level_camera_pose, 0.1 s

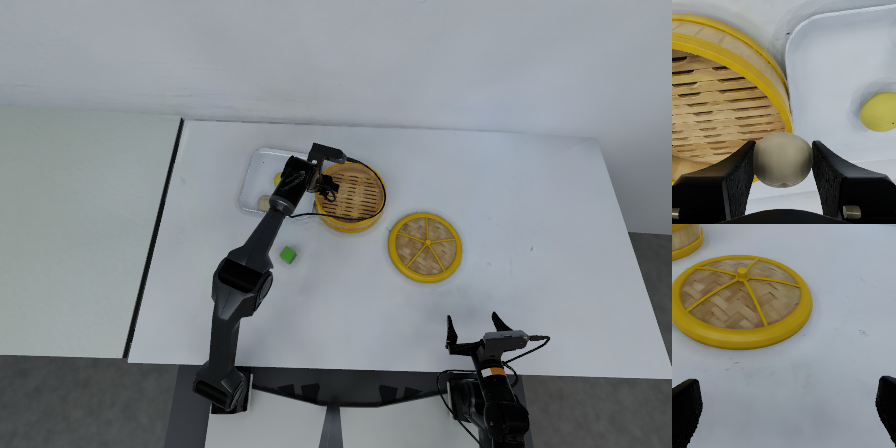R 328 844 100, 0 46 89, 99 -11 6, 100. L -55 842 469, 9 92 38, -96 -3 28, 45. Camera 947, 0 92 38, 100 0 0
R582711275500546589599489506100 L486711367509592538404497528045

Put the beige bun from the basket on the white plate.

L480711366521592533415501552044
